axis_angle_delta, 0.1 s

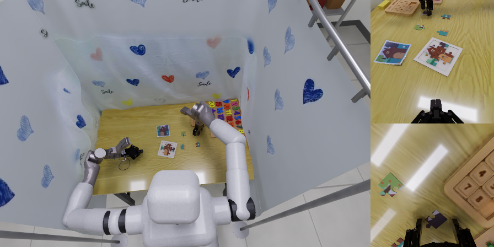R 558 -155 19, 2 1 -100, 66 -75 0, 51. L 433 215 64, 22 -81 -54, -97 -26 -1, 0. Camera -107 -37 1302, 50 -3 -87, -9 -100 -2

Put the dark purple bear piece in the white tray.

right position: 0.0 0.1 -0.3; rotation: -0.71 0.38 0.59 0.1
left position: 0.0 0.0 0.0; rotation: 0.64 -0.29 0.71 0.1
